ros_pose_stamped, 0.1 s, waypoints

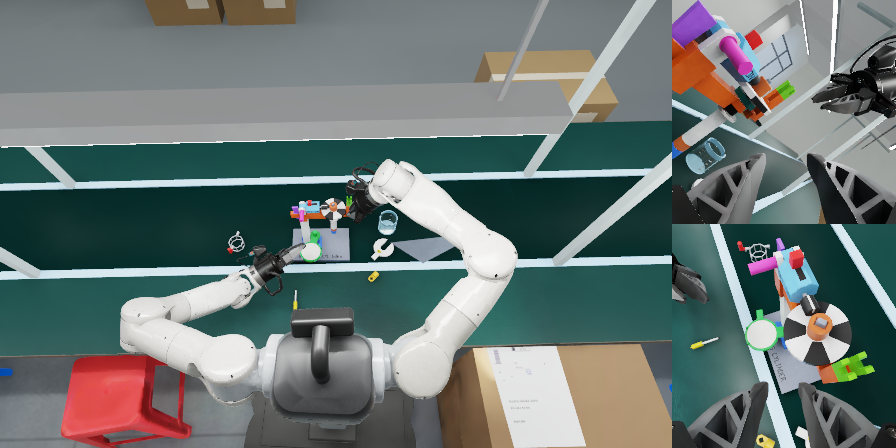R 493 -83 353, 16 47 -87, 94 -35 -2, 25. L 419 82 267, 53 -84 15, -56 -21 80, 31. Camera -152 -30 1395, 50 0 -86, -2 -100 -1
right_pose: {position: {x: 0.4931, y: -0.0834, z: 0.3530}, orientation: {x: -0.796, y: -0.548, z: -0.205, w: 0.152}}
right_gripper: {position: 0.0247}
left_pose: {position: {x: 0.4188, y: 0.0824, z: 0.2666}, orientation: {x: 0.653, y: -0.022, z: 0.424, w: 0.628}}
left_gripper: {position: 0.0308}

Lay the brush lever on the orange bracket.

right_pose: {position: {x: 0.4212, y: -0.1616, z: 0.3030}, orientation: {x: -0.865, y: -0.430, z: -0.224, w: 0.130}}
right_gripper: {position: 0.0237}
left_pose: {position: {x: 0.3907, y: 0.0811, z: 0.2366}, orientation: {x: 0.547, y: -0.127, z: 0.378, w: 0.736}}
left_gripper: {position: 0.0313}
